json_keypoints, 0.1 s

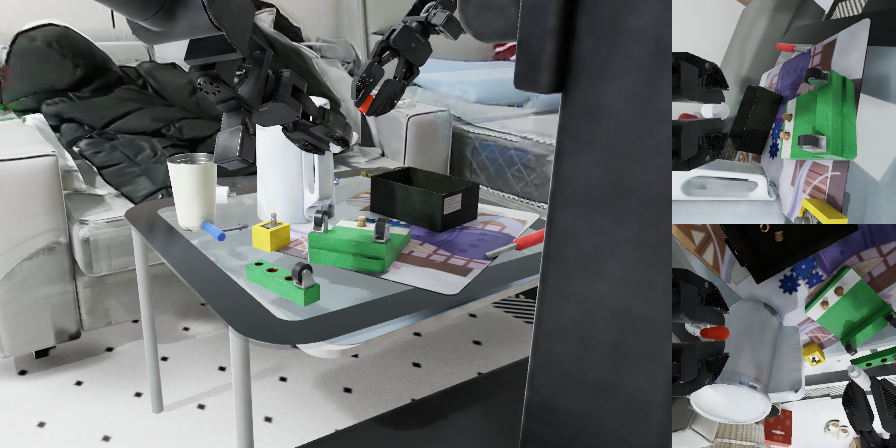R 459 -111 206, 10 61 -79, 19 77 61, 18. L 290 64 182, 13 -80 -58, 88 36 -31, 15. Camera -527 573 387, 80 -50 -33, -53 -85 0
{"right": {"points": [447.1, -183.3, 300.4, 455.3, -125.1, 194.2, 462.5, -96.1, 217.3]}, "left": {"points": [274.4, 160.2, 251.8, 304.9, 70.1, 176.5, 274.3, 57.5, 187.3]}}

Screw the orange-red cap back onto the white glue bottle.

{"right": {"points": [411.1, -180.3, 292.8, 423.5, -104.3, 200.2, 425.3, -90.1, 214.2]}, "left": {"points": [273.7, 160.3, 251.5, 298.6, 66.1, 180.7, 279.0, 62.3, 181.6]}}
